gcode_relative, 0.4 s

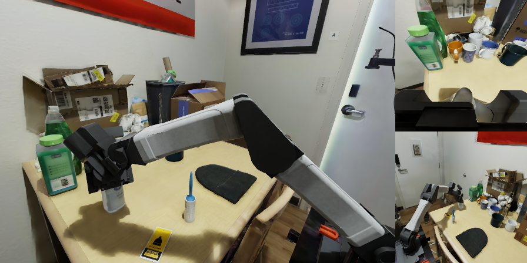R 570 241 101, 82 -29 -50, -32 -95 3, 53. Camera 107 409 425, 61 -72 -33, -75 -66 5

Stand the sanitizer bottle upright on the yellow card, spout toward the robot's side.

G91 G1 X-44.8 Y-6.7 Z4.0 A0.0 B0.0 C10.4 S12.9
